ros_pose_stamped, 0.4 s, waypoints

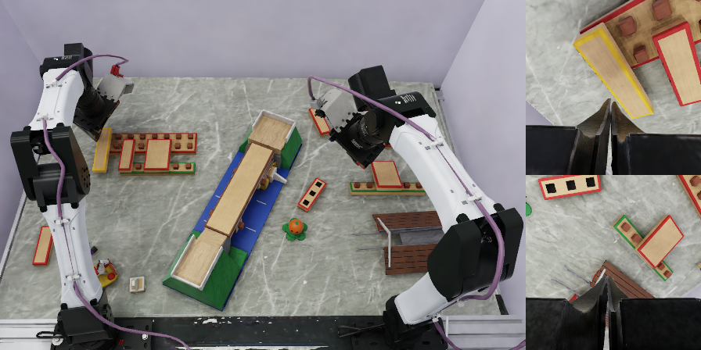R 325 -224 202, 36 14 -92, 72 -67 18, 0. L 481 386 79, 21 -2 -98, -49 -87 -8, 0. Camera -189 9 974, 52 -4 -85, -2 -100 3
right_pose: {position: {x: 0.3246, y: -0.2244, z: 0.2018}, orientation: {x: 0.892, y: 0.406, z: 0.198, w: 0.013}}
right_gripper: {position: 0.0000}
left_pose: {position: {x: 0.4806, y: 0.3858, z: 0.0785}, orientation: {x: -0.960, y: 0.259, z: -0.105, w: 0.015}}
left_gripper: {position: 0.0000}

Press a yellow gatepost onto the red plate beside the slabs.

right_pose: {position: {x: 0.3248, y: -0.2244, z: 0.2019}, orientation: {x: 0.892, y: 0.406, z: 0.198, w: 0.012}}
left_pose: {position: {x: 0.5068, y: 0.3795, z: 0.0715}, orientation: {x: -0.913, y: 0.396, z: -0.096, w: 0.030}}
